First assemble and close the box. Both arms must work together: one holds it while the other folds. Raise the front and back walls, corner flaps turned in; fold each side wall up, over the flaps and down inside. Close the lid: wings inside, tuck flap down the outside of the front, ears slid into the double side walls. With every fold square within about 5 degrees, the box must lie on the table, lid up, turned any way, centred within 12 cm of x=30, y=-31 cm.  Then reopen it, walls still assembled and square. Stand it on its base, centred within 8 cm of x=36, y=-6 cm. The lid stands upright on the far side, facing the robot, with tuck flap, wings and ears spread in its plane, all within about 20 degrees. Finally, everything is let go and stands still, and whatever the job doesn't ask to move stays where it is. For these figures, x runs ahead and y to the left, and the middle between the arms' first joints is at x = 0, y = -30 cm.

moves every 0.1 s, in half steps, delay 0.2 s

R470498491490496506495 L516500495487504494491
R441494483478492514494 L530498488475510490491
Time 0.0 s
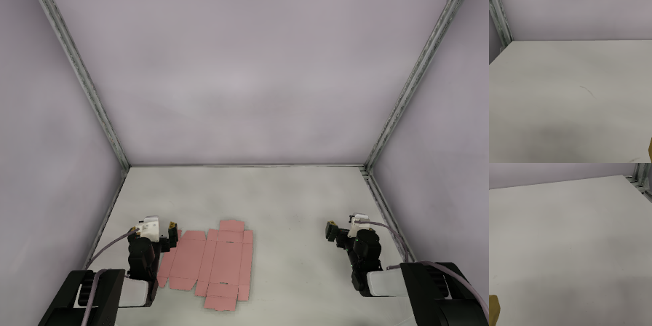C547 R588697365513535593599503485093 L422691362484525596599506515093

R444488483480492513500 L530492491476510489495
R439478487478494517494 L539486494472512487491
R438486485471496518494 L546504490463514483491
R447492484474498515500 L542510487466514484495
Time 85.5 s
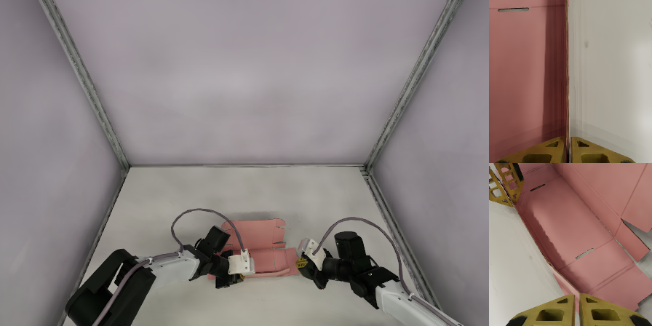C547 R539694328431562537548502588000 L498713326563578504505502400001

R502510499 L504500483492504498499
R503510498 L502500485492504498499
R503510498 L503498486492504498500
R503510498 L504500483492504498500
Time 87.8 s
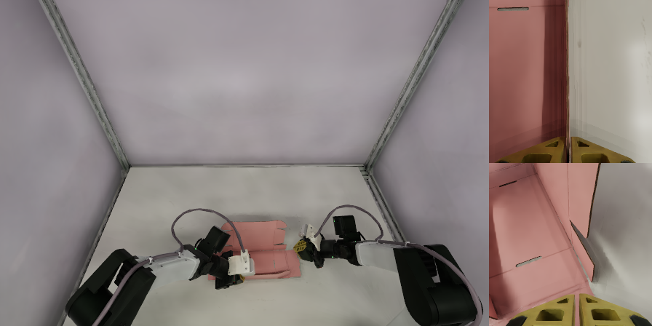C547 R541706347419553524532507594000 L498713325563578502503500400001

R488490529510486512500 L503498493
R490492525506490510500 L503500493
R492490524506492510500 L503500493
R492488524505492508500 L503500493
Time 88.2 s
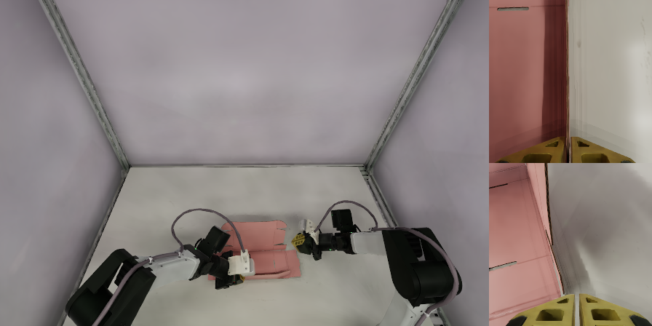C547 R540708352415549521526504596000 L498713325563578502503500400001

R491488523505492508500 L503500493
R493488519505492508500 L503500493
R493488514504492509500 L501498494
R493490514504492509500 L501500494
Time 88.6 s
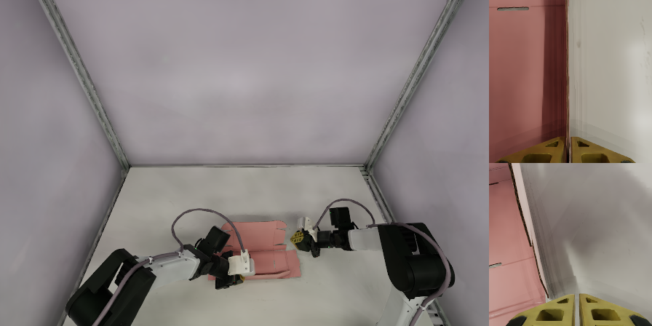C547 R540709355415549521526504597000 L498713325563578502503499400001

R492488517505494508500 L500500496
R493486514505494508500 L501498497
R493484512504494507500
R494484509503494508500
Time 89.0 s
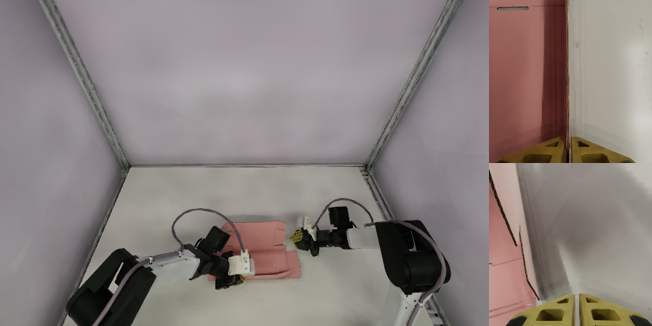C547 R540710357415548521525504597000 L498713324563578501503499400001

R493486507503494508500
R493486504503494508500
R493486504503494508500
R493486504500494507500
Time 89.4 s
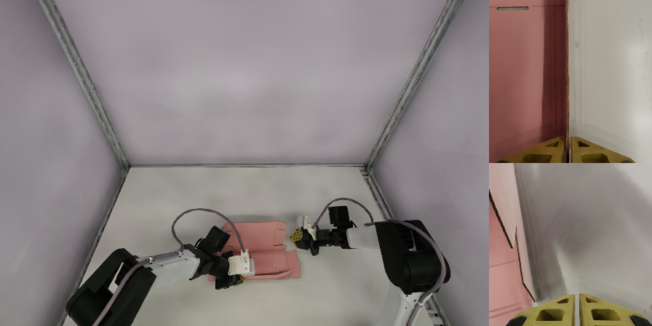C547 R540710357415548521525503597000 L498713324563578501503499400001

R493488504500494507500
R493488504500494507500
R493488504500494507500
R493486504500494507500
R495486503500494507500
R496488500500494507500
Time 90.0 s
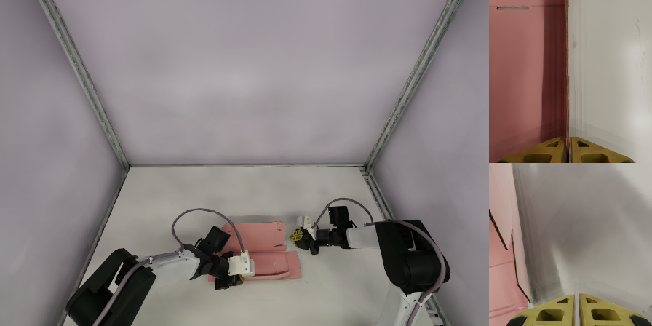C547 R540710358415548521525502597000 L498713324563578500503498400001

R495492496499494506500
R495494496499494506500
R495494496499494506500
R496494498499494506500
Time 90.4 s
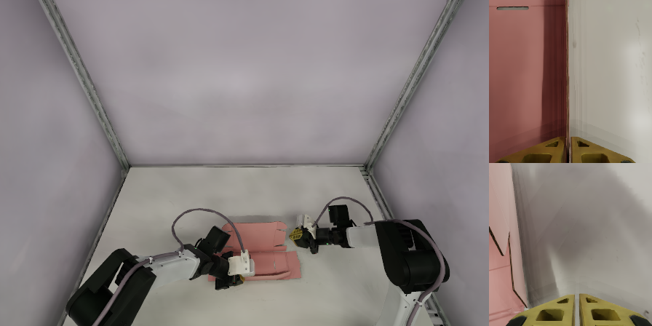C547 R539709358414547521525502597000 L498713324563578500503498400001

R496494498499494506500
R496492498499496506500
R496492498499496506500
R496492498499496506500
R496492498499496506500
R496492498499496506500
R498492497498496504500
R498492497
R498496497
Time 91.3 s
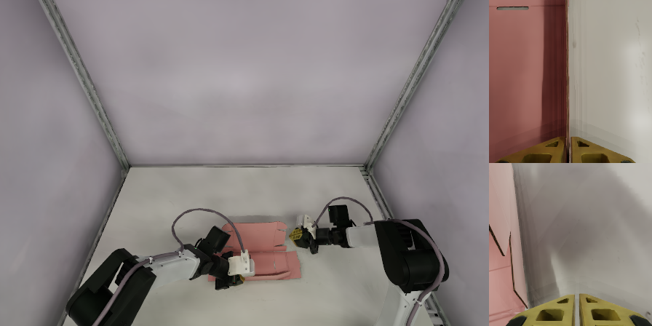C547 R539709358414546521524502597000 L498713324563578500503498400001

R500498496
R500498496
R485502495
R470506493
R463506495
R461510494
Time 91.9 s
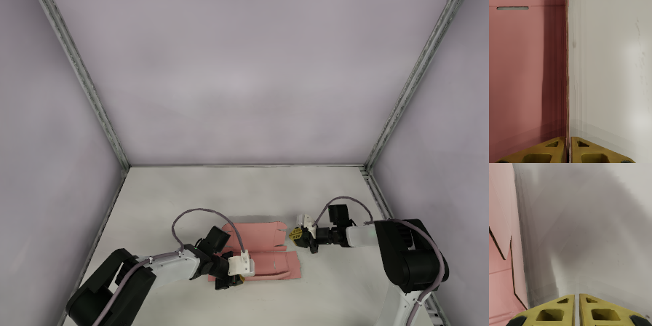C547 R539708358413545520524502597000 L498713324563578500503498400001

R482512471
R503514448496506498500
R505514430495506496500
R498496435501506497500
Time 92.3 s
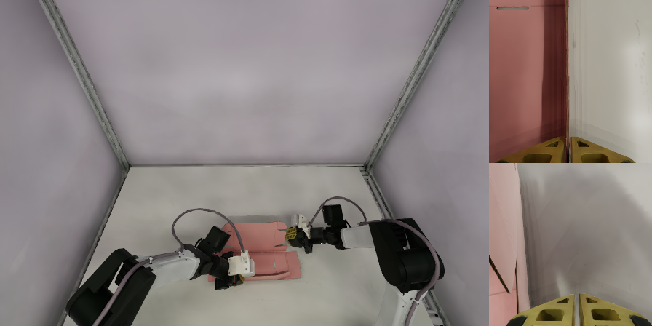C547 R534709356412544518521503598000 L498713324563578500503498400001

R494480468511504498500
R485480476511504498500
R483486480508504497500
R483490478505504497500
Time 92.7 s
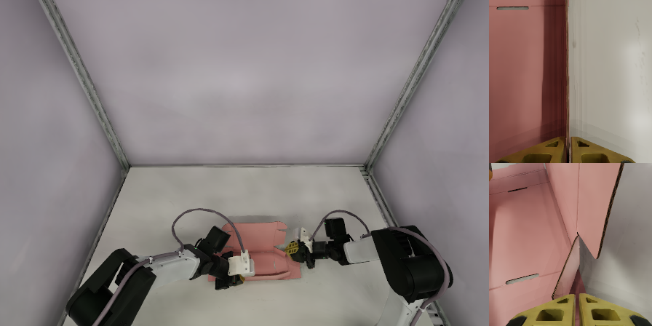C547 R534711346412544517522506597000 L498713324563578500503498400001

R483488485507506496500
R485488491507506496500
R486488493507506496500
R487488494505506497500
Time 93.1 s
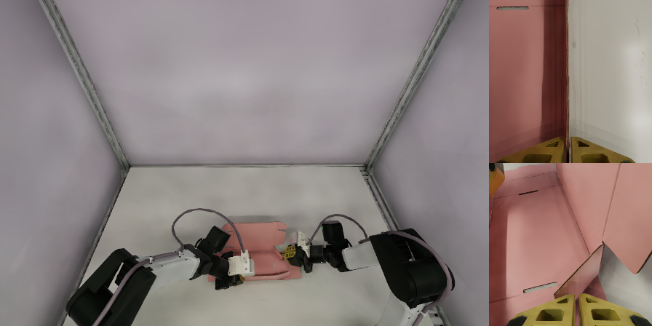C547 R531711342412544517521506598000 L498713324563578500503498400001

R488490496505506497500
R492490498505506497500
R493490500506506498500
R494490499506506498500
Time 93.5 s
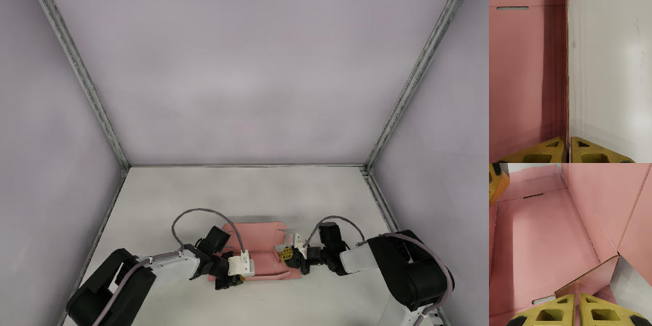C547 R528711341412544517521506598000 L498713324563578500503498400001

R494490499505506497500
R496492500505506497500
R498492501505506497500
R501490502505506497500
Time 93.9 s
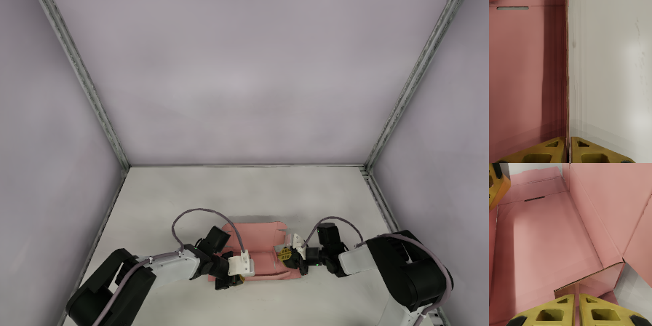C547 R527711340412544517522506597000 L498713324563578500503498400001

R500492500505506497500
R502492499505504497500
R502492499505504497500
R502492499505504497500
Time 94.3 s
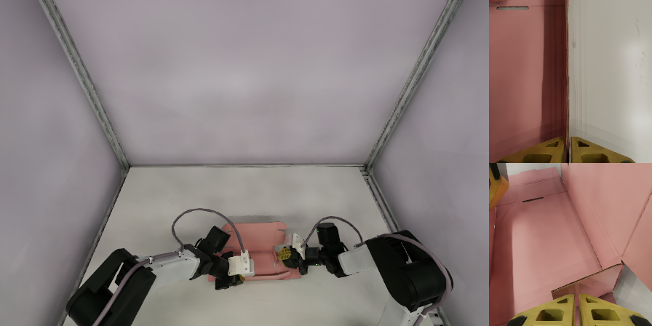C547 R527710341412544518522505597000 L498713324563578500503498400001

R502492499505504497500
R502492499505504497500
R502492499505504497500
R502492499505504497500
R500492500505504497500
R499494503
hold
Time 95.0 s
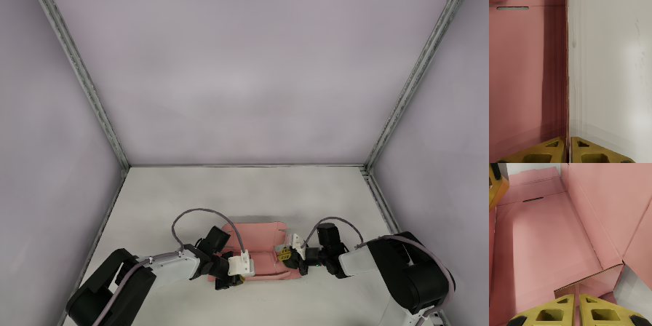C547 R527710340413545519523504597000 L498713324563578500503498400001

hold
hold
hold
R497500499
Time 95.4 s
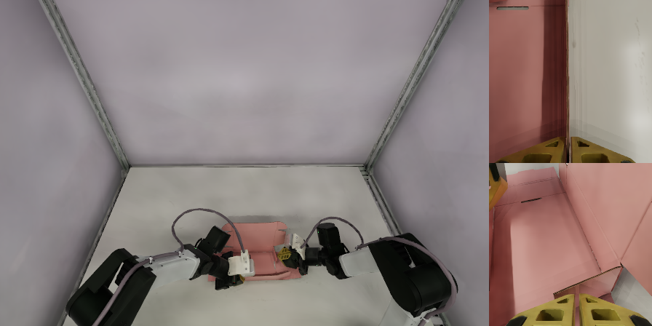C547 R527710341413545520524503597000 L498713324563578500503498400001

hold
R494498499
R496498500
R496498500
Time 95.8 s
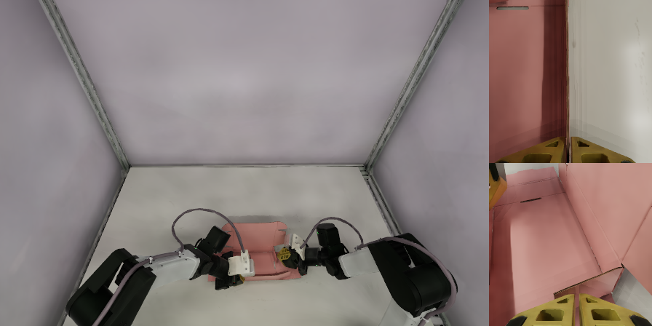C547 R527710341413545520524503597000 L498713324563578500503498400001

hold
hold
hold
hold
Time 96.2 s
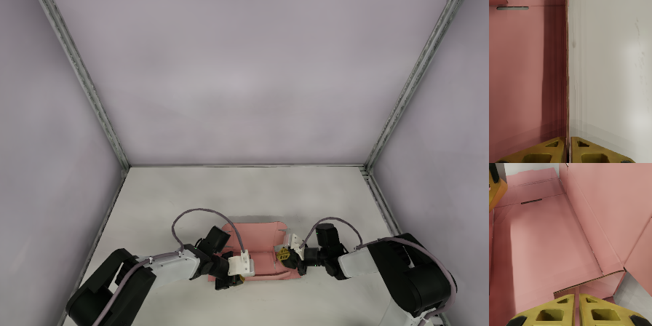C547 R526710340413545520524503597000 L498713324563578500503498400001

hold
R526500500
R553500497
R571500478
R583500459
R563502446495490503500
R540502425495488503500
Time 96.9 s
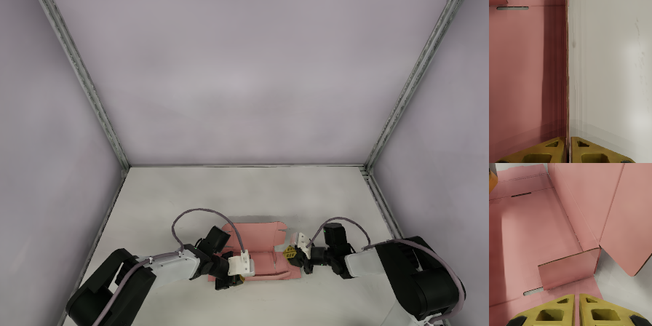C547 R532709342414546524527501596000 L498713324563578500503498400001

R522506408493488504500
R515504393493490504500
R513502399494492506500
R490500433494494506500
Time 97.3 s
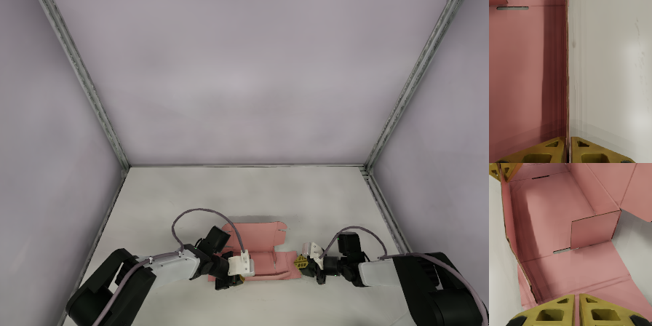C547 R540709332415547523526500596000 L498713324563578500503498400001

R466500465494494506500
R456500490494496506500
R456500502496500505500
R476506522494504502500
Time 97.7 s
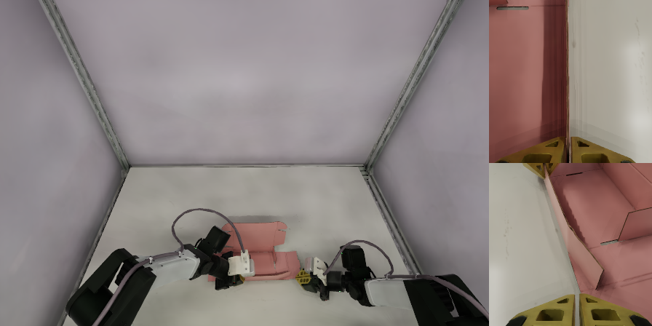C547 R539708322413546521523500597000 L498713324563578500503498400001

R489510535493506500500
R493508545493504500500
R487502554
R481498552
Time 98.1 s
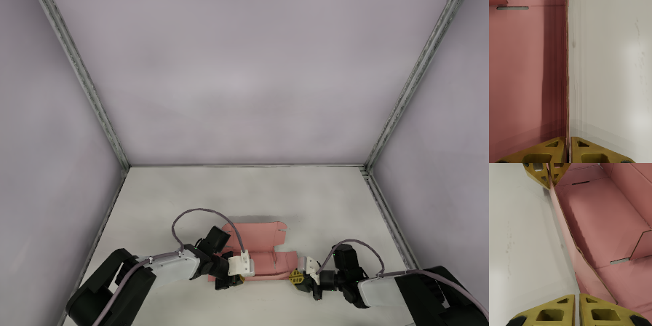C547 R534709323413545519523502597000 L498713324563578500503498400001

R478502543
R482504531
R481504526
R483504525
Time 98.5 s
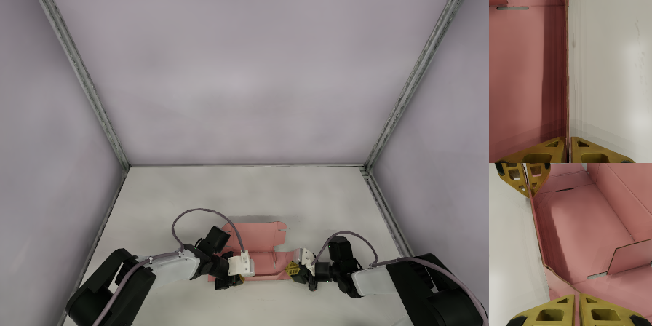C547 R532708329413545520523502597000 L498713324563578500503498400001

R480504525
R485504524
R485504524
R485504521
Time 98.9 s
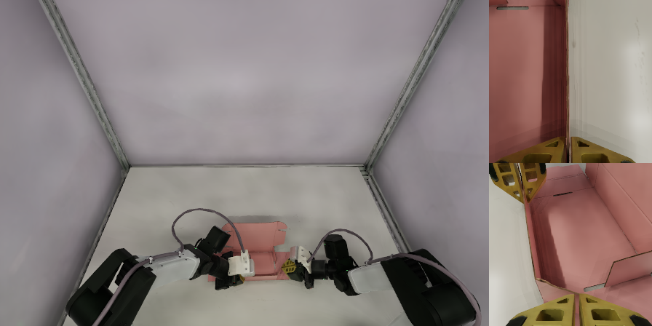C547 R530708330413545519523502597000 L498713324563578500503498400001

R484504520
R487504518
R490504518
R493504519
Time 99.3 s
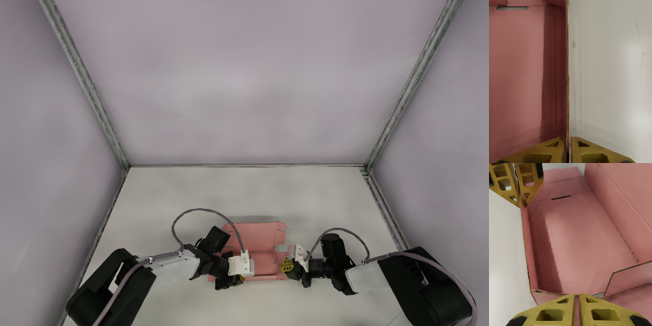C547 R528708331413545519523502597000 L498713324563578500503498400001

R495506518
R495506515
R495506515
R495506515
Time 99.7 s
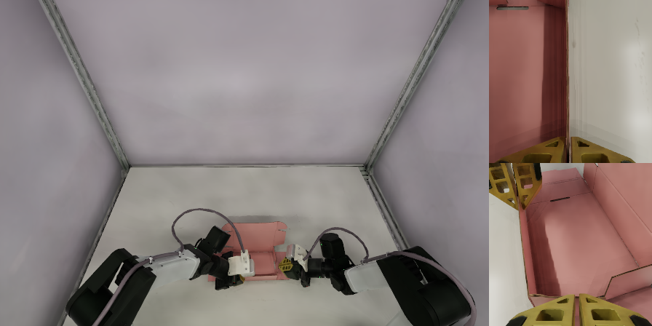C547 R527708331413545520523502597000 L498713324563578500503498400001

R495506515
R495506515
R495506515
R495506515
R496504512
R499502506
hold
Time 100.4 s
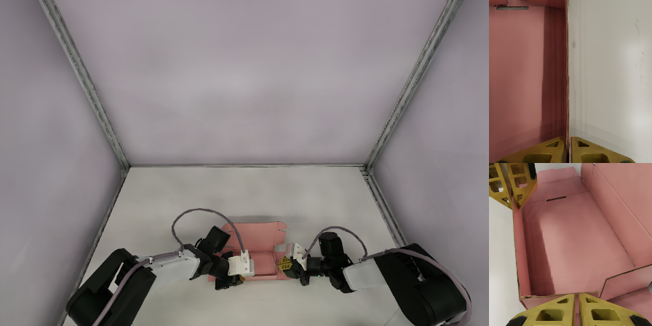C547 R527709333413545520523503597000 L498713324563578500503498400001

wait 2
R497500499
R496500500
R493500500
R493500500
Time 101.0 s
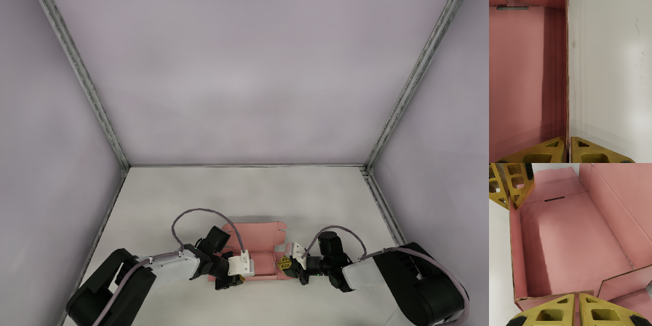C547 R527709333413545520523503597000 L498713324563578500503498400001

R496500500
hold
hold
hold
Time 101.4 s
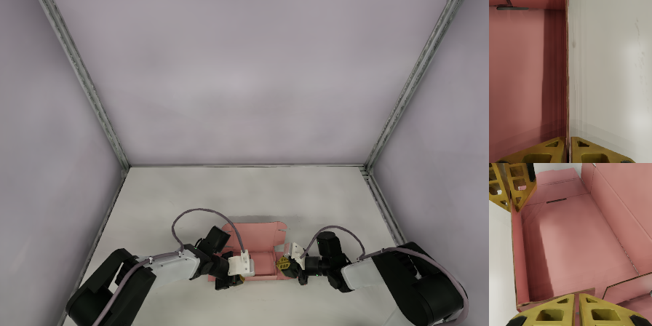C547 R525709333413545519523503597000 L498713324563578500503498400001

R523492502
R544484502
R567462500
R582438498
R556444488494504506514
R528470473481514507507
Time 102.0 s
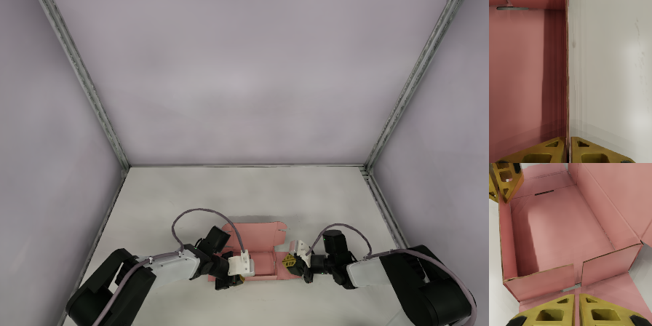C547 R532707336415547523527502596000 L498713324563578500503498400001

R508496461468522509505
R508508464459532510500
R507504477462538508505
R508498490467542507505
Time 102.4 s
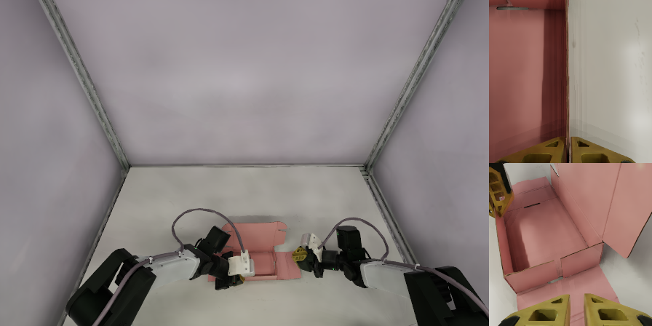C547 R538701336416545529536508593006 L498713324563578500503498400001

R508498495468546506506
R512500497468548506500
R513502499467548507506
R516504499468550506500
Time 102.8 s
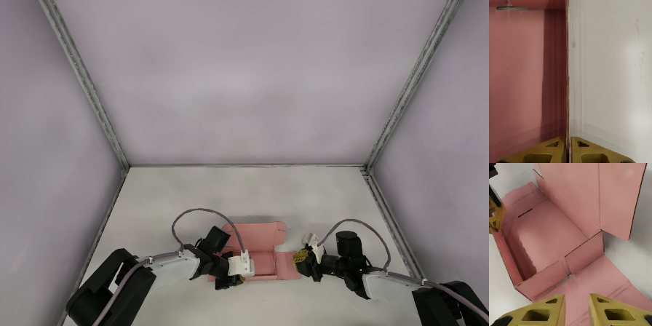C547 R537701334420548536552524582012 L498713324563578500503498400001

R516504499468550506506
R517506496468550506500
R519508497467550504505
R522516493464550504500
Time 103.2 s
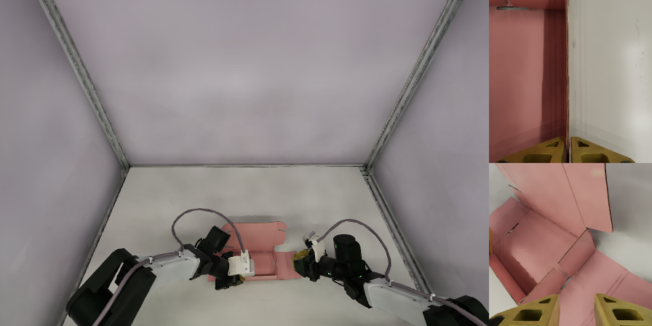C547 R537699335427552546567536565019 L498713324563578500503498400001

R523518492462552503506
R525516494462552503500
R526512495464552504506
R524504501466552503500
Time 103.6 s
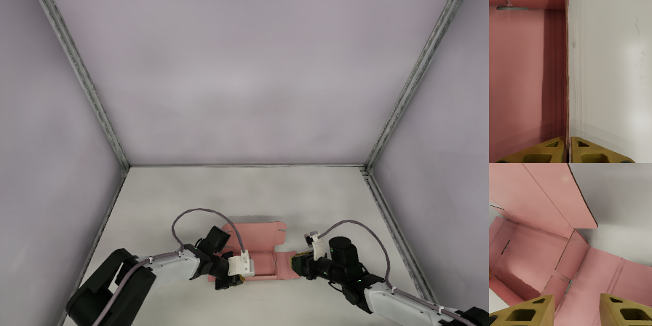C547 R537699335435556551576546547025 L498713324563578500503498400001

R522496505471552502505
R522492508472552504500
R528490506479540501500
R532490506488526500500
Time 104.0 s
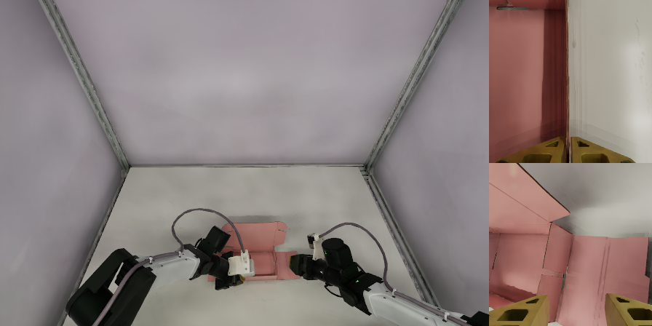C547 R538701334445565553582553520032 L498713324563578500503498400001

R534488504494516499500
R527488504499510498500
R526484507501508497500
R524482508503506498500
